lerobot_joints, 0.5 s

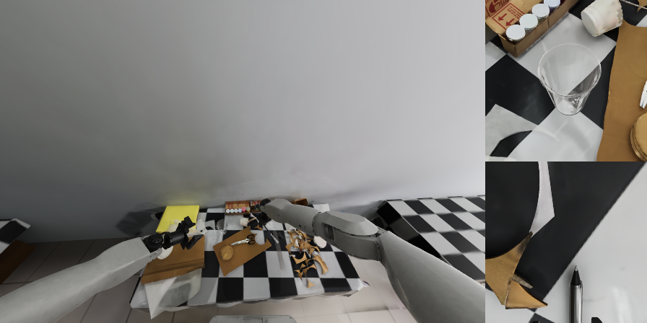R joints -54 -17 100 47 -84 -53 -7, 602 -89 48, 0 -1 -100, 54 -84 0, 24. L joints 18 72 -63 -99 50 -3 13, 474 299 229, 54 -61 -58, -75 -66 -1, 79. Torso joints -378. Base. Camera 156 60 973, 77 0 -64, 0 -100 0
{"right_j1.pos": -54.1, "right_j2.pos": -16.9, "right_j3.pos": 99.8, "right_j4.pos": 46.7, "right_j5.pos": -83.9, "right_j6.pos": -52.8, "right_j7.pos": -7.0, "right_grip.pos": 26, "left_j1.pos": 17.8, "left_j2.pos": 71.8, "left_j3.pos": -62.7, "left_j4.pos": -98.8, "left_j5.pos": 50.0, "left_j6.pos": -3.1, "left_j7.pos": 12.8, "left_grip.pos": 88, "t1.pos": -377.7, "forward.pos": 0.0, "left.pos": 0.0, "turn_left.pos": 0.0}

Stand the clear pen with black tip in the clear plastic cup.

{"right_j1.pos": -51.7, "right_j2.pos": -14.9, "right_j3.pos": 97.1, "right_j4.pos": 41.8, "right_j5.pos": -78.0, "right_j6.pos": -51.8, "right_j7.pos": -3.6, "right_grip.pos": 26, "left_j1.pos": 17.8, "left_j2.pos": 71.8, "left_j3.pos": -62.7, "left_j4.pos": -98.8, "left_j5.pos": 50.0, "left_j6.pos": -3.1, "left_j7.pos": 12.8, "left_grip.pos": 89, "t1.pos": -377.7, "forward.pos": 0.0, "left.pos": 0.0, "turn_left.pos": 0.0}
